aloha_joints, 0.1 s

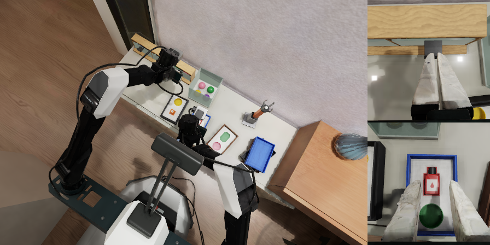R joints 57 122 -86 -17 -54 12, 421 18 88, 72 2 -69, 4 -100 1, 34. L joints -16 112 -105 10 12 -2, 573 217 97, 63 -5 -77, -7 -100 1, 5. Camera 203 -33 888, 22 13 -97, 50 -87 0
[-0.277, 1.961, -1.829, 0.168, 0.210, -0.043, 0.05, 0.988, 2.129, -1.506, -0.305, -0.949, 0.210, 0.34]

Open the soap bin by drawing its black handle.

[-0.263, 2.021, -1.875, 0.161, 0.201, -0.041, 0.05, 0.988, 2.129, -1.506, -0.305, -0.949, 0.210, 0.34]
